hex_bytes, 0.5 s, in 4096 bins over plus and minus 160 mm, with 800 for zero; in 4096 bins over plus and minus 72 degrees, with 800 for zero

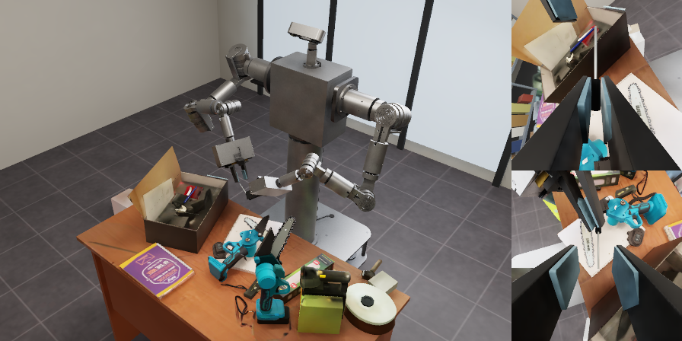R -59 1099 1556, 27 83 -49, -86 -1 -51, 33. L -20 1138 1494, -71 62 34, 68 50 54, 9. Camera 1330, 0 56 83, 100 0 0

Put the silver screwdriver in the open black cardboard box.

84182D9968078067FF95E800800800800800800FFF
